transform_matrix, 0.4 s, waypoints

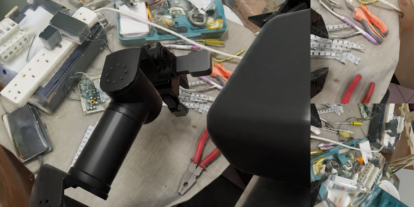R 271 -451 181, 77 29 -57, 37 -93 3, 95. L 272 -200 44, -31 -33 -89, -56 82 -11, 59. Camera 114 161 821, 25 -35 -90, -81 -59 0
right matrix: 0.526 0.369 0.766 0.271 0.231 -0.929 0.289 -0.451 0.818 0.025 -0.575 0.181; gripper: 0.095
left matrix: -0.766 -0.565 -0.306 0.272 -0.471 0.818 -0.330 -0.200 0.437 -0.109 -0.893 0.044; gripper: 0.059

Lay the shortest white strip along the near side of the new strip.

left matrix: -0.766 -0.551 -0.330 0.264 -0.468 0.831 -0.300 -0.203 0.440 -0.075 -0.895 0.022; gripper: 0.025
